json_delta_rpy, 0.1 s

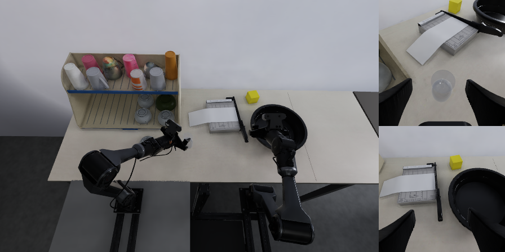R 263 -317 275, 76 0 -65, 0 -100 0, 80. L 288 48 153, 58 -54 -61, -69 -72 -2, 81. Camera -181 33 1017, 52 -2 -86, -1 -100 2

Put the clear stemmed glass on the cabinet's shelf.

{"right": {"position": {"x": 0.2, "y": -0.1, "z": 0.4}, "grip": 0.81}, "left": {"position": {"x": -0.6, "y": -0.2, "z": -0.1}, "rotation": {"roll": -0.1, "pitch": 0.0, "yaw": -0.2}, "grip": 0.80}}
